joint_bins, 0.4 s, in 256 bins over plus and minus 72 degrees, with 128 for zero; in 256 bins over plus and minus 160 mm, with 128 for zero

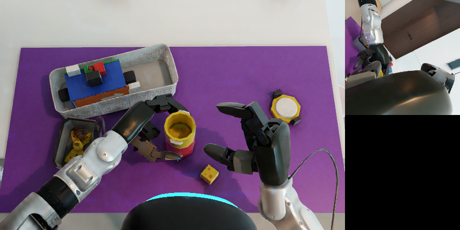R joints 2 -31 27 -13 -20 -24 -39, 253 -33 208, 25 97 0, 46 -12 88, 72, tips -33 39 136, -36 123 128, -56 41 57. L joints -18 38 -42 1 -23 12 5, 282 23 83, -14 -94 -32, 99 -13 -5, 69, tips 10 43 133, 9 124 137, 44 42 57. Camera 13 6 855, 37 4 -93, 8 -100 -1

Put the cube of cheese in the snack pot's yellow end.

102 116 131 168 94 84 112 189 128 128 128 128 128 128 128 128 128 130 140 136 130 121 121 117 202 128 128 128 128 128 128 128 128 128
